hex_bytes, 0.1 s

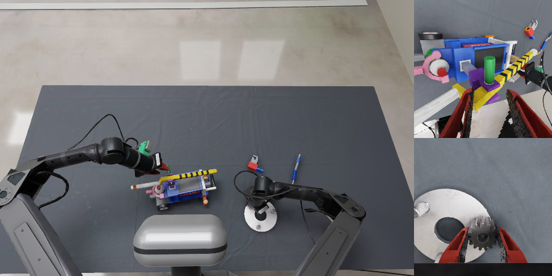R 207 1176 276, 0 100 -1, -56 1 83, 40. L -144 948 339, 51 86 5, 83 -51 20, 35. Camera 1208, 2 89 45, 100 -2 0

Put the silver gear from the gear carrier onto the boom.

8078057F4800800800FFF800800800800800800A23
